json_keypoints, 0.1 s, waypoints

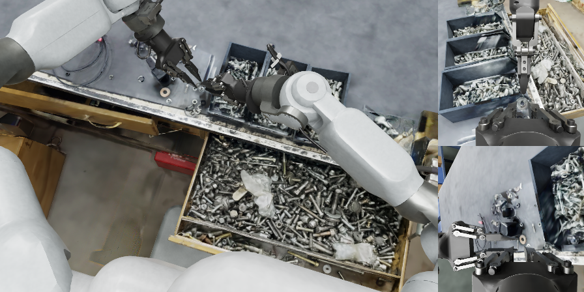R 503 167 135, 20 74 -65, -16 -63 -76, 20. L 512 195 124, -16 -62 -77, -97 26 0, 21. Camera 105 16 1010, 28 8 -96, 29 -96 0
{"right": {"points": [478.3, 78.7, 212.7, 505.8, 179.4, 150.2, 499.3, 154.5, 119.9]}, "left": {"points": [531.4, 269.7, 216.0, 492.1, 200.3, 124.1, 531.4, 189.8, 124.2]}}

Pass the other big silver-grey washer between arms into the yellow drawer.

{"right": {"points": [480.3, 78.4, 213.2, 507.8, 179.3, 151.1, 501.3, 154.5, 120.7]}, "left": {"points": [531.2, 269.3, 217.0, 497.0, 199.8, 124.2, 526.2, 191.8, 124.3]}}
